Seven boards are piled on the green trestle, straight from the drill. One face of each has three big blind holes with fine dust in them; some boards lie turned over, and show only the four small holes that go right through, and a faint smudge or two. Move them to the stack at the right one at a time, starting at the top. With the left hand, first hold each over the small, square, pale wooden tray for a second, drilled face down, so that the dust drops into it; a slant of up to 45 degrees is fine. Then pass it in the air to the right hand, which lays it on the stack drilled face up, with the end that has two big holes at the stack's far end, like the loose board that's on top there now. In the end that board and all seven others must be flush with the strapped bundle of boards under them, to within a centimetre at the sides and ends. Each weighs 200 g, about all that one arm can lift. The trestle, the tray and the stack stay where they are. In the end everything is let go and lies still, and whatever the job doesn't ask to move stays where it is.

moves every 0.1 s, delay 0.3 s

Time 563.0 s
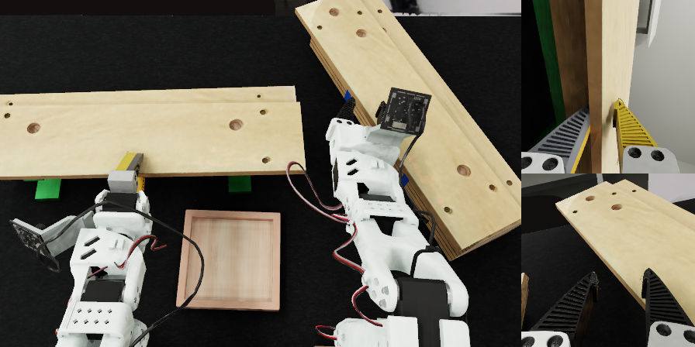C565 R533620329504532595599512492026 L470618311499529596498404529011

L499492502
L500487502506500500490
L500484500510500500490
L499479503513500500491
L499475506516500501492
L499474510516500501492
L499474513515500500492
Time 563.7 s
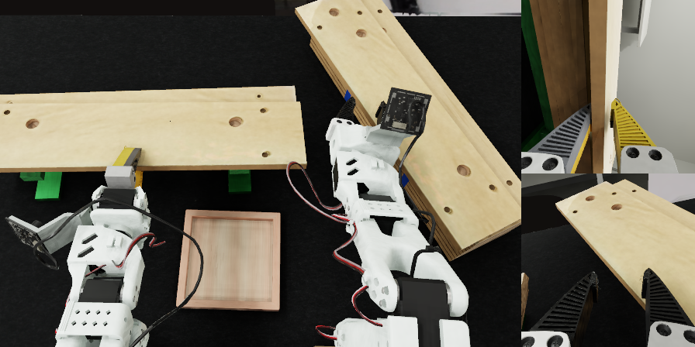C565 R533620329504532595599512492026 L470614311499523597498403523009

L499478511511500500493
L500483509507500500493
L500486505506500500493
L500487502506500501493
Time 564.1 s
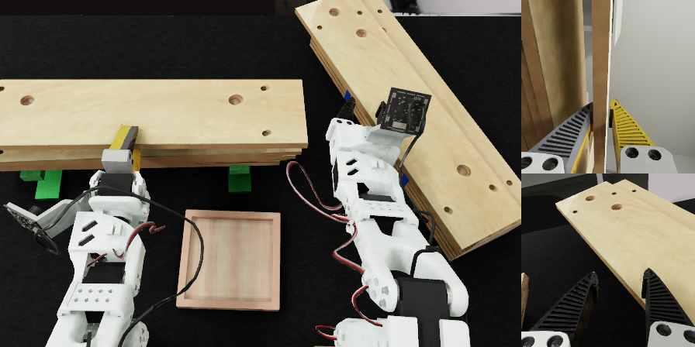C565 R533620329504532595599512492026 L470608315499510599498401510008

L500489501506500501493
L500489501506500500493
L500489501505500500493
L500490500505500500493
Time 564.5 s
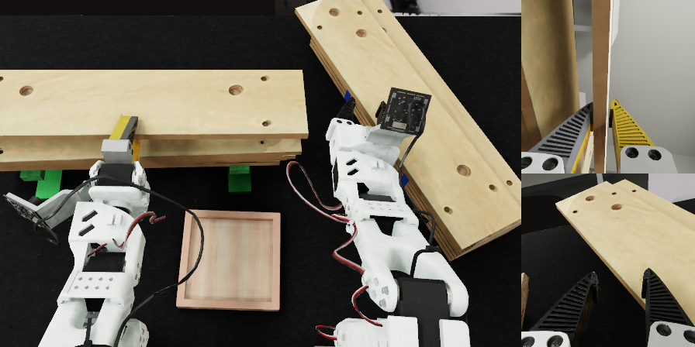C565 R533620329504532595599512492026 L470607317499509600498400509008

L500492500504500500493
L500494500
L500495500
L500496500
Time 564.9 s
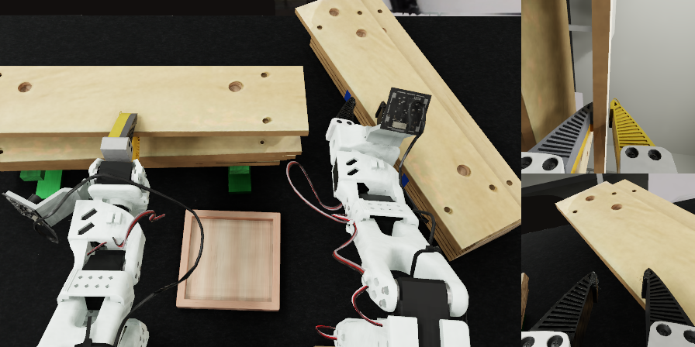C565 R533620329504532595599512492026 L470606317499507600498400507008

hold
hold
hold
L501494499501500505493
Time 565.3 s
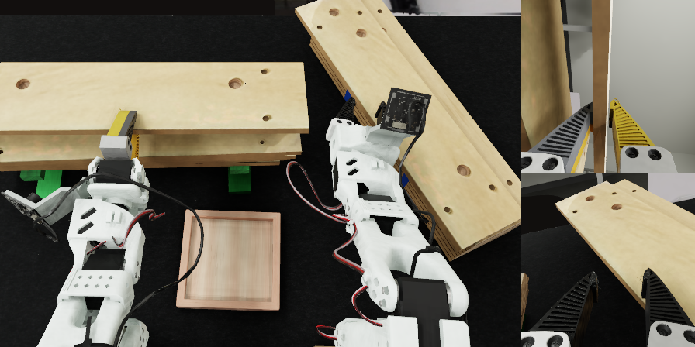C565 R533620329504532595599512492026 L470605317499505600498400505008

R500501500 L503489499502501510493
L508477496505502521493
L513468493506503530493
L519457484509505536493
L526454475510507539493
R497504500498499501500 L527458465513508540493
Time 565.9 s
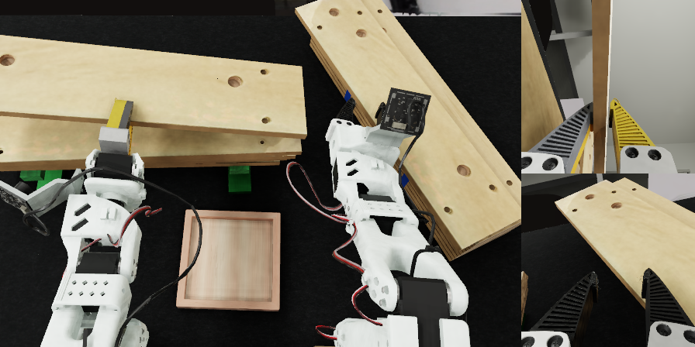C565 R533620329504533594599512492026 L470598316499499600520402499008

R494508500496498502500 L525463459514509541493
R491510500495498503500 L520475459514507541493
R489513499493497503500 L516484459515506542493
R496508501496499502500 L512494464515504542493
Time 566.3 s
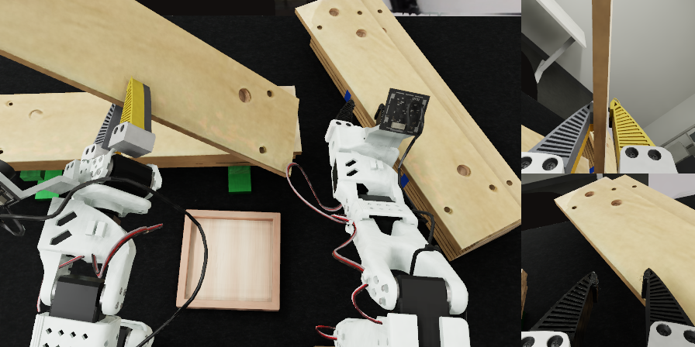C565 R533621328503534594599512492026 L480579306516486598570432479008

R505503504499502501500 L509500470516503542493
R509498506501504500500 L508510480513502543493
R511498506501504500500 L507517487511501543493
R510499506500504500500 L508527495507502545493
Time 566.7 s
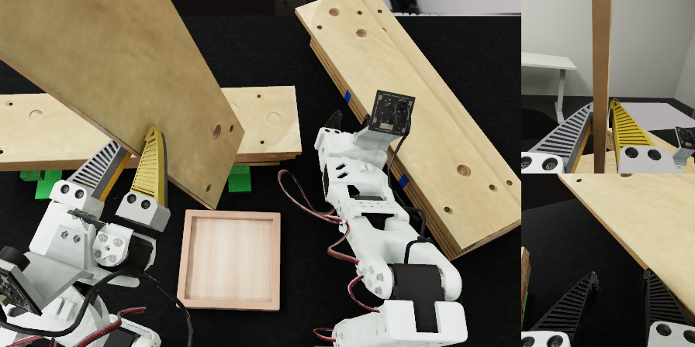C565 R530626328500542591599514493026 L486571289536478591592495462008

R512499506500505501500 L509534500504503546493
R515498505501506501500 L509535503501505541493
R515498505501506500500 L508535504499506536493
R515498505500505500500 L506527503497505525493
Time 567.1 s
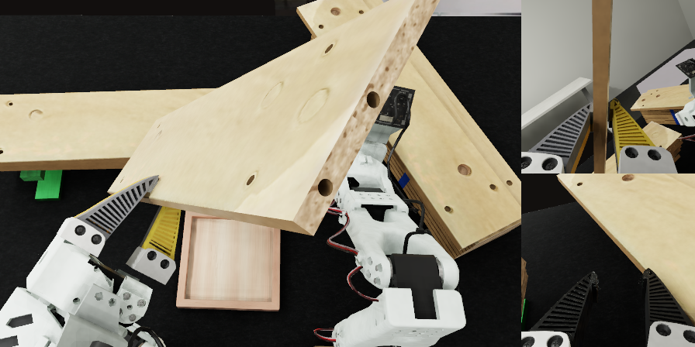C565 R531626330501542591599514493026 L488578283550490586572559464008

R515498505501505500500 L505519502497504515493
R512498503501504500500 L503513501497503509493
R508498501501503500500 L502510501496501505493
R507498501 L502507501497501503493
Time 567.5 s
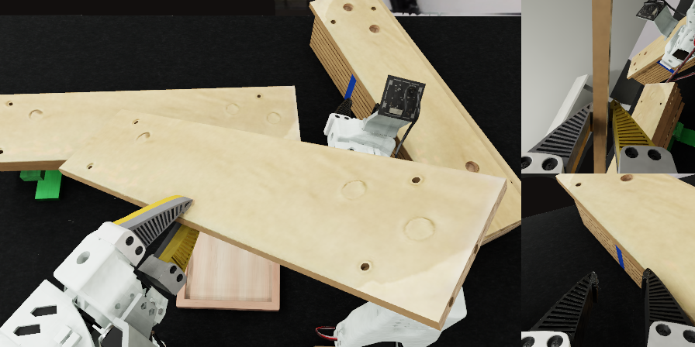C565 R534626332505542591598515488025 L490587284556509582540584464008

R507498501 L502507501497501503493
R506498501 L502507501496501503493
R507498501 L502507502496501503493
R505499500 L502505501497501502493
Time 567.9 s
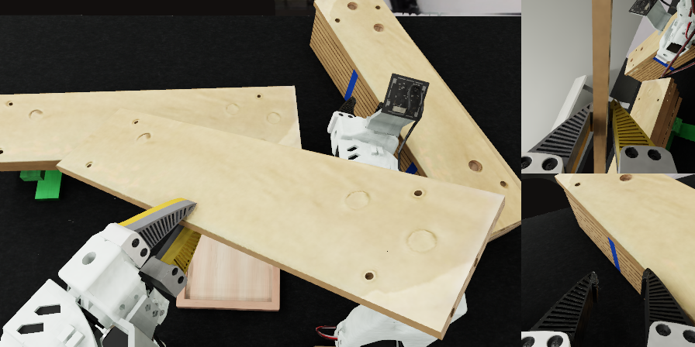C565 R535626333505542591598515487025 L490588283556511582536586463008

R503499500 L502504501498501502493
L501503501
L501502501
hold
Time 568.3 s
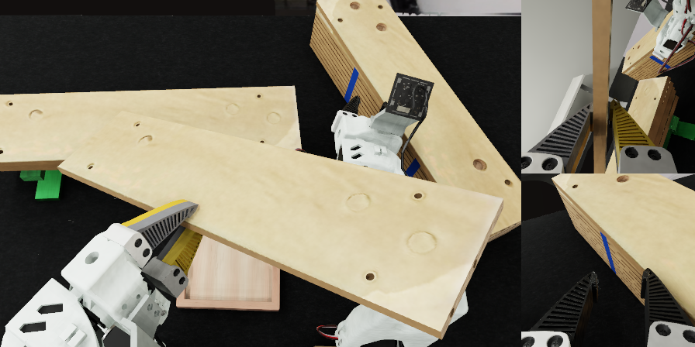C565 R536626333507541591598515486025 L491589283557513581535586462008

hold
hold
hold
R497498498500499500500 L498494497500499495493
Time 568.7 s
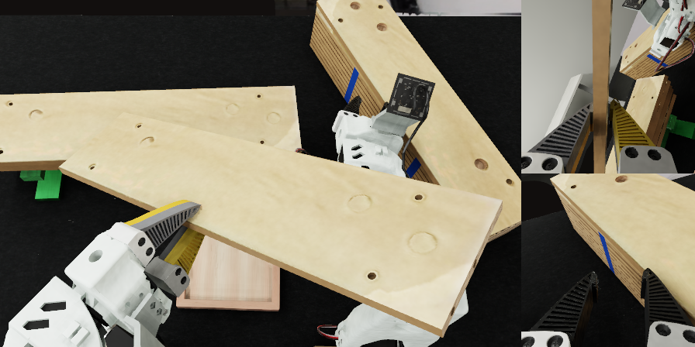C565 R536626333507541591598515485025 L491590284557514581534586461008

R494497495500498500500 L496488495500498490493
R486488489501491491500 L494481492500498483493
R479478485503485482500 L493477490500498478493
R473468482509480473500 L492476489498498474493
R467464478512476468500 L492474489497498471493
R465460475518477466500 L492475492494498467493
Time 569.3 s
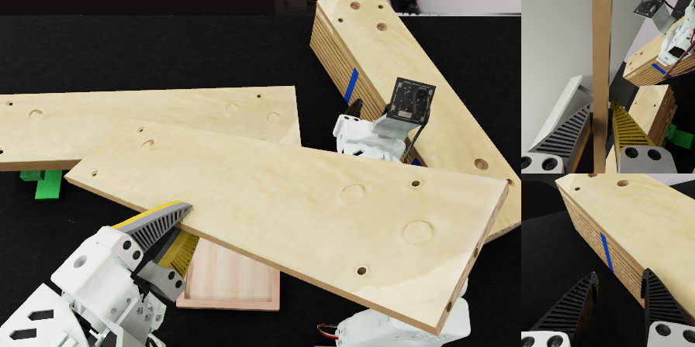C565 R536622330507539592599508489025 L490586282557508582546579460008

R465457474523478466500 L493477495491499465493
R466457472527481468500 L496481502488499464493
R466457470530483470500 L498483507486500462493
R468461468530485476500 L500491516482499464493
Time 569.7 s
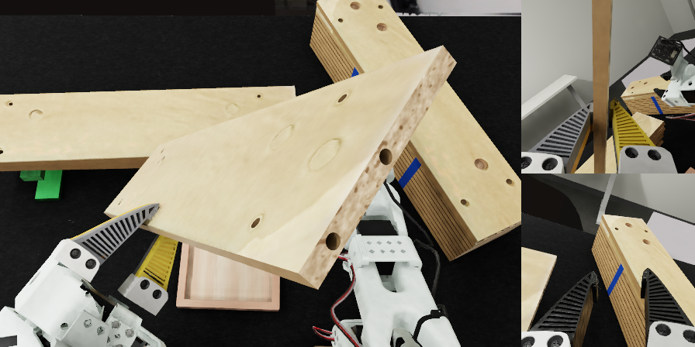C565 R527607321495518598591460512025 L488577279555493583575547454008

R470462467531487481500 L501499523478498465493
R473468468528488485500 L502509531476497466493
R475472468525489488500 L502513536476496466493
R477480471520489491500 L501517537477495468493
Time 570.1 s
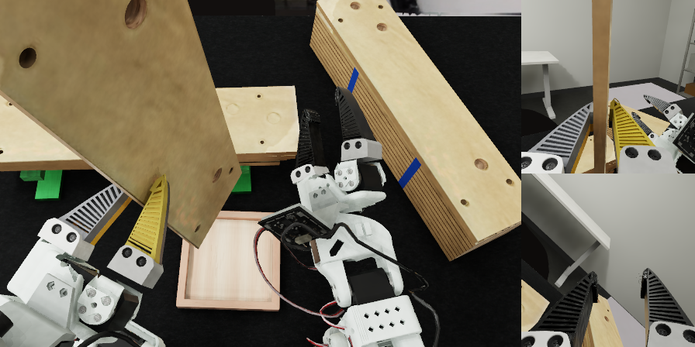C565 R516589309476481595564423501025 L487572283546487588587489452008

R479486474516489492500 L500519536479494469493
R478496481510490492500 L499520533483495469493
R478503487505490492500 L497519529486494469493
R478514494500492490500 L497514522491495471493
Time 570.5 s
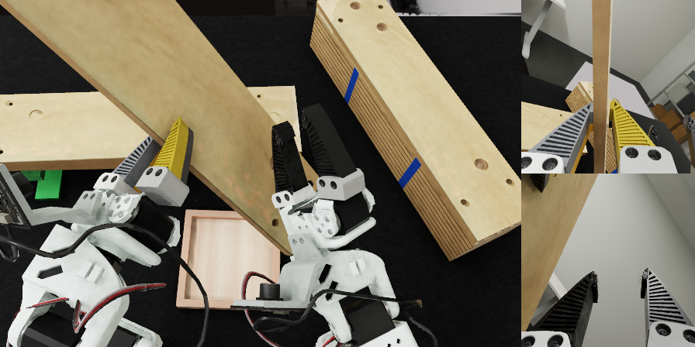C565 R508577298460455580552417480025 L489580298537501593571435473008

R478521500496493489500 L497511518494497474493
R482529506491496487500 L497504512498498479493
R485534509489499485500 L498499507501499484493
R493533512489503485500 L498496503502499491493
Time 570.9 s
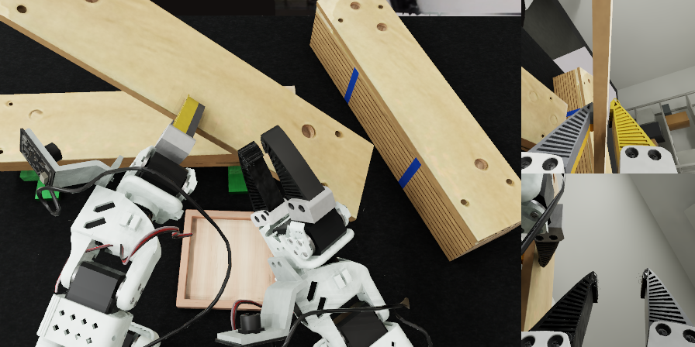C565 R501579295448457574544412480025 L490588309532506595537408494008

R500531515489506486500 L498496501501499497493
R501518509494504492500 L498497500
R500507502498501497500 L498496500
R498502499 L498495500502499498493
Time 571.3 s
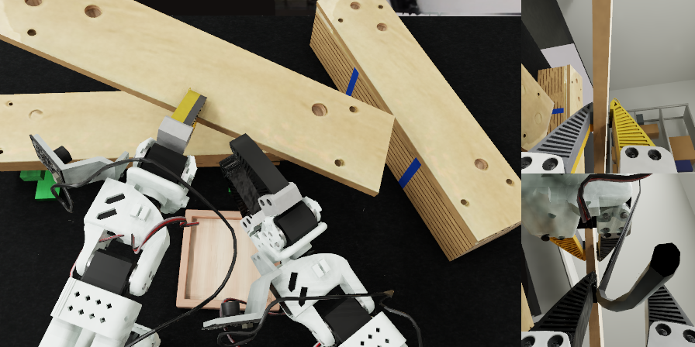C565 R497591299443480579527404494025 L490590311531503595521402496008

R498502499 L497496500
R499502499 L498496500
R499502499 L499496500
R499501499 L499497499
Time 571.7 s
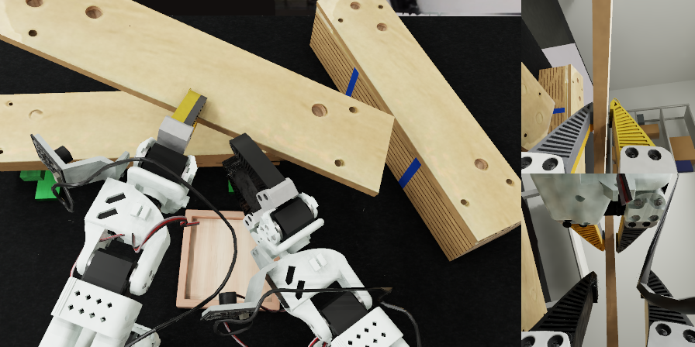C565 R497594301444485581522403498025 L489590311531503595521402497008

L499498499
L500498500
L500498500
hold
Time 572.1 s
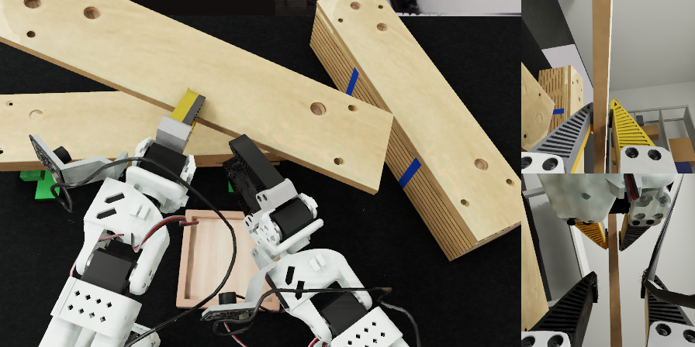C565 R497594301444486581522402498025 L489590312530503595520402497008

hold
R499500503
R499499506499501500500
R500500511498503500500
R501498515499504501500
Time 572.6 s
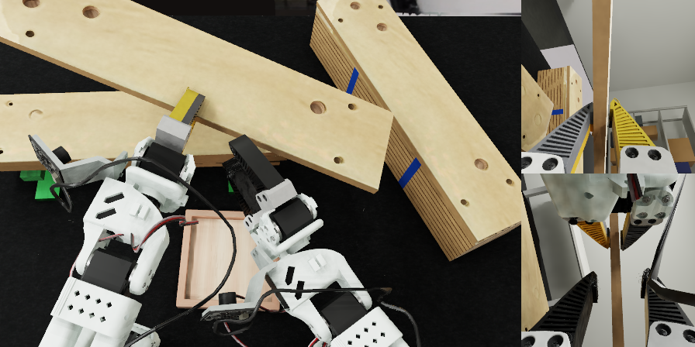C565 R497594301444486581521402498025 L489589312530503595520402496008

R501499517498504500500
R500497516499504501500
R502494509500503501485
R503492504500502501485
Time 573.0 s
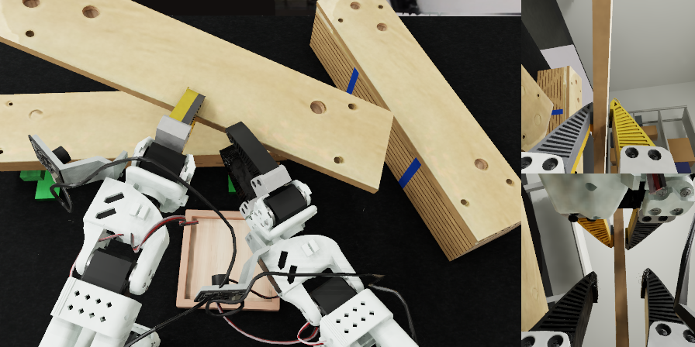C565 R496595305446488583520402499025 L489589312530503595520402496008

R503493501500501501481
R502498501499501501488
R501501501498501501493
R501501501499501500493
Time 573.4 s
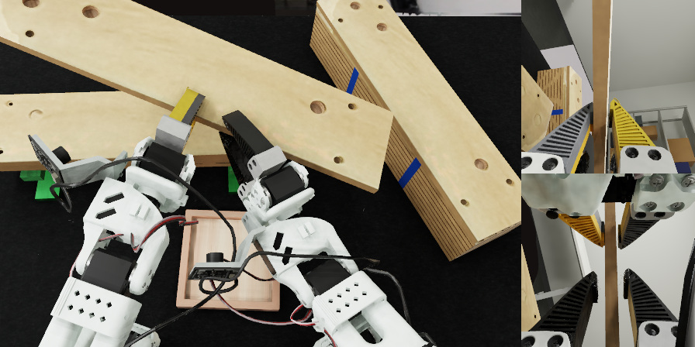C565 R497592308448487585521402497011 L489589312530503595520402496008

R501501501499501500493
hold
hold
hold
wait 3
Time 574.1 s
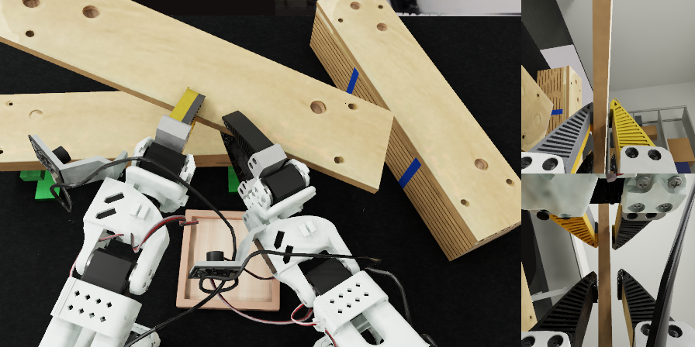C565 R497592308448486585521402497008 L489589312530503595520402496008

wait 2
R501497500501500501493 L500503500499500500514
R501496500 L500505500499500501511
R501495500502500501493 L499508500498499501518
R501494500503500502493 L498512499497499501511
R501495500503500502493 L495511493498499501507
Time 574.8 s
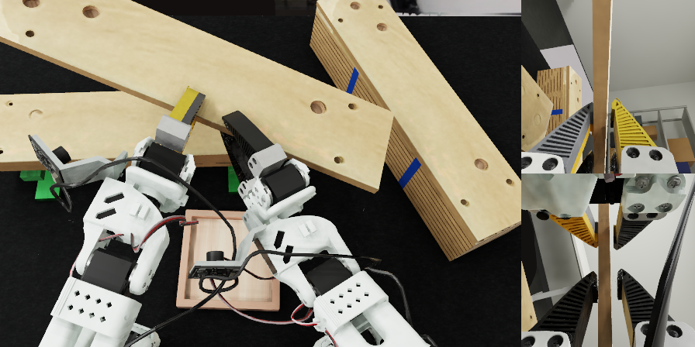C565 R497592308448487585521402497008 L489589312530502595520402496013

R501496500 L492509489498498501500
R507497503501503501493 L491507486497498501500
R512498506501506501493 L491507485497497501500
R527503514499513501493 L494512494496497512500
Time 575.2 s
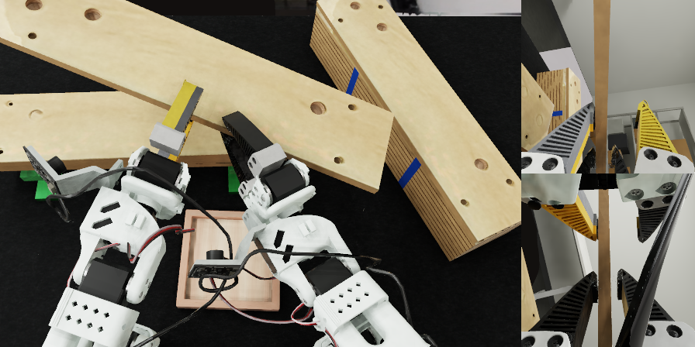C565 R497593308448488585520402499008 L488590310529500596519402494027

R536501518500518502493 L497517504494497523500
R549505521498524501493 L497522508492496534508
R555508521496526501493 L496523508492497542508
R559508517496526501493 L495526509491498545511
